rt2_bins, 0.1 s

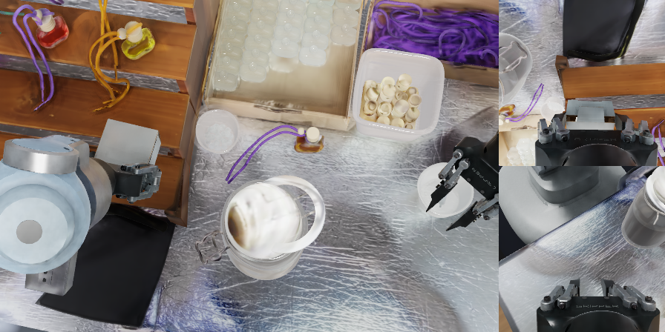R 347 -183 139, -38 25 -89, 55 84 0, 31. L 329 210 168, 41 -1 -91, 2 100 0, 68. Camera 128 14 1008, 26 5 -96, 20 -98 0

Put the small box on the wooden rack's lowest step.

0 128 128 128 128 128 128 179 127 131 117 128 126 131 95
